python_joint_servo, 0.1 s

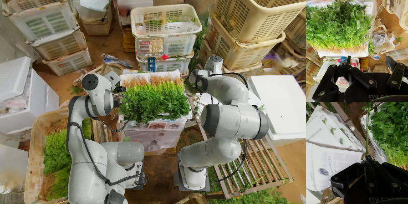R joints 8 -7 -17 -139 -3 132 20, 468 -298 246, 0 -1 -100, 43 90 -1, 2. L joints 2 -63 10 -160 4 125 7, 348 280 441, 47 -2 -88, -1 100 -3, 88. Camera -183 29 1231, 50 2 -87, 2 -100 -2
right.servo_j([0.148, -0.120, -0.303, -2.418, -0.056, 2.298, 0.341])
right.gripper.move(0.002)
left.servo_j([0.038, -1.094, 0.168, -2.788, 0.066, 2.180, 0.124])
left.gripper.move(0.088)

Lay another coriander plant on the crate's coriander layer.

right.servo_j([0.209, -0.050, -0.246, -2.321, -0.020, 2.266, 0.302])
right.gripper.move(0.000)
